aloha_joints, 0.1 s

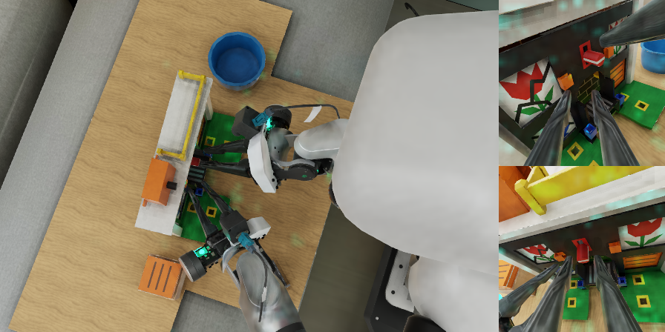R joints -16 1 33 -6 19 -29 24, 310 -8 146, 89 26 -37, 12 -93 -35, 20. L joints -32 27 -59 17 -29 10 -20, 309 44 111, 79 -61 -8, -61 -77 -17, 21. Camera 202 130 955, 6 -17 -98, -94 -34 0
[-0.559, 0.474, -1.036, 0.293, -0.499, 0.167, -0.341, 0.50, -0.273, 0.018, 0.574, -0.099, 0.333, -0.511, 0.415, 0.49]

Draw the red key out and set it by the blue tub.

[-0.569, 0.465, -1.044, 0.319, -0.490, 0.157, -0.354, 0.54, -0.269, 0.026, 0.572, -0.080, 0.342, -0.504, 0.392, 0.51]
